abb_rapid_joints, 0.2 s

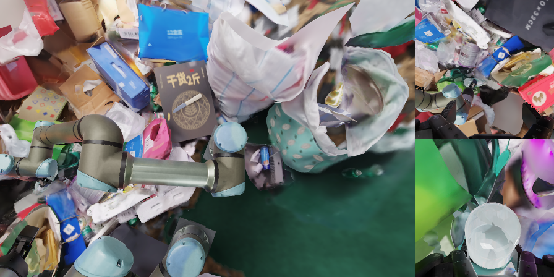R joints 108 -18 48 -129 -84 -42, 783 212 164, 9 15 -98, -87 49 0, 53. L joints 73 -125 113 -103 -81 -14, 378 279 716, 45 3 -89, -1 100 3, 87. Camera 12 -14 1308, 8 -21 -98, -94 -35 0
T_ROB_R: MoveAbsJ [107.6,-18.1,48.4,-128.6,-83.5,-41.8], vmax, fine, tool0;
T_ROB_R: g_MoveTo 52.7;
T_ROB_L: MoveAbsJ [72.6,-125.5,112.8,-103.5,-81.2,-14.5], vmax, fine, tool0;
T_ROB_L: g_MoveTo 87.4;

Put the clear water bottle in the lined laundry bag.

T_ROB_R: MoveAbsJ [107.2,-20.4,51.0,-128.8,-83.5,-42.1], vmax, fine, tool0;
T_ROB_R: g_MoveTo 12.1;
